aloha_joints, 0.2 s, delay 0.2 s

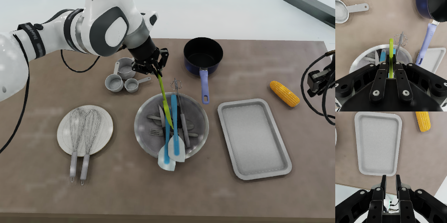R joints 15 -21 -11 -120 -5 100 -7, 450 -385 314, 0 0 -100, 24 -97 0, 20. L joints 1 23 -37 -93 -4 122 -41, 592 38 181, -4 -35 -94, 25 -91 33, 9. Camera 143 -4 790, 45 1 -89, 3 -100 0
[0.022, 0.410, -0.652, -1.623, -0.075, 2.123, -0.719, 0.10, 0.266, -0.369, -0.194, -2.094, -0.082, 1.742, -0.129, 0.23]

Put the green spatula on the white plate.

[0.335, 0.118, -0.674, -2.004, -0.489, 2.169, -0.208, 0.00, 0.266, -0.369, -0.194, -2.094, -0.082, 1.742, -0.129, 0.23]
